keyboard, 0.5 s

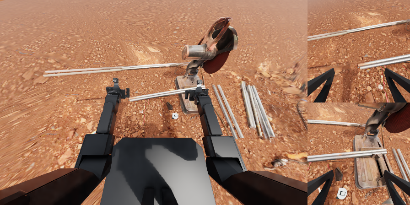R 296 515 389, 10 54 83, 99 -15 -2, 100. L -244 504 402, -8 51 86, 99 13 1, 100. Base. Camera 906, 0 87 49, 100 0 0

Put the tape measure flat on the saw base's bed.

R> x1 L> x1 B 25 2 0.3
